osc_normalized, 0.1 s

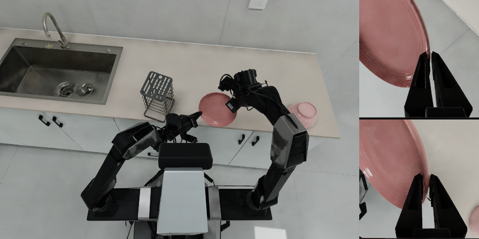R 371 -219 233, 52 12 -84, 63 -72 29, 7. L 364 -92 136, 64 -76 -14, 49 53 -69, 4. Camera -134 22 988, 48 -2 -88, -1 -100 2

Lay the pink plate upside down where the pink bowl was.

[-0.002, 0.000, 0.000, 0.000, 0.000, 0.000, 1.00, 0.000, 0.000, 0.000, 0.000, 0.000, 0.000, 1.00]
